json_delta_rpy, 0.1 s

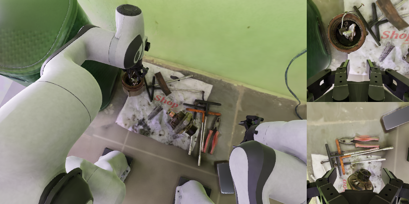R 335 -228 335, 3 0 -100, -100 0 -3, 85. L 454 259 247, -22 0 -97, 0 -100 0, 33. Camera 231 80 921, 20 7 -98, 34 -94 0

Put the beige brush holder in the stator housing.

{}
